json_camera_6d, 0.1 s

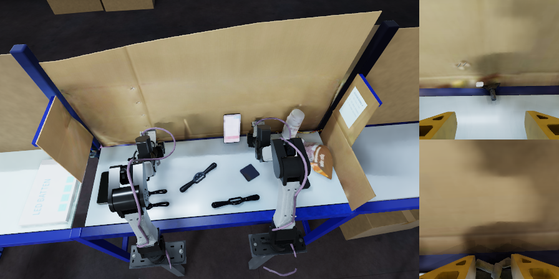R 224 -24 1172, -6 -37 93, 100 -8 3, 25. L -261 23 1094, -6 -38 92, 100 -8 3, 49. Camera 970, -2 -57 -82
{"right": {"position": [0.224, -0.024, 1.172], "rotation": [-0.061, -0.926, -0.372, 0.996, -0.078, 0.032], "gripper": 0.025}, "left": {"position": [-0.261, 0.023, 1.094], "rotation": [-0.063, -0.923, -0.381, 0.996, -0.080, 0.031], "gripper": 0.049}}

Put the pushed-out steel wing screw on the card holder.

{"right": {"position": [0.225, -0.032, 1.129], "rotation": [-0.058, -0.921, -0.385, 0.996, -0.077, 0.034], "gripper": 0.023}, "left": {"position": [-0.261, 0.023, 1.094], "rotation": [-0.063, -0.923, -0.381, 0.996, -0.081, 0.031], "gripper": 0.049}}
